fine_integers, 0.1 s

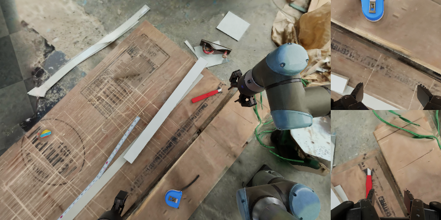R 416 -349 168, 0 0 -100, -92 39 0, 52. L 424 262 172, 0 0 -100, -47 88 0, 87. Camera 484 -23 842, 12 -12 -99, -70 -71 0
41642,-34935,16752,-17405,26134,-26,5218,42435,26177,17182,7637,-30432,20,8693

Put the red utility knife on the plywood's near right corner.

41201,-35069,16963,-17392,26118,16,5207,42437,26176,17183,7638,-30437,9,8722
